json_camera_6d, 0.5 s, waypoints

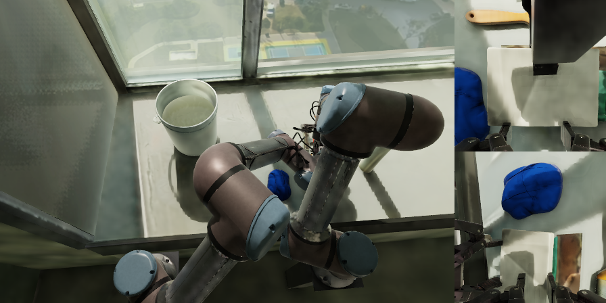R 372 54 1146, -6 92 40, 12 -39 91, 28. L 350 138 1116, 2 49 87, 98 15 -10, 61. Camera 1121, -2 -48 -88
{"right": {"position": [0.372, 0.054, 1.146], "rotation": [-0.991, -0.104, 0.084, 0.118, -0.390, 0.913], "gripper": 0.028}, "left": {"position": [0.350, 0.138, 1.116], "rotation": [0.180, -0.860, 0.478, 0.984, 0.148, -0.104], "gripper": 0.061}}

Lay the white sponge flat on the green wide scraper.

{"right": {"position": [0.409, 0.068, 1.163], "rotation": [-0.991, -0.101, 0.083, 0.116, -0.387, 0.915], "gripper": 0.028}, "left": {"position": [0.387, 0.151, 1.135], "rotation": [0.181, -0.860, 0.477, 0.983, 0.149, -0.103], "gripper": 0.060}}
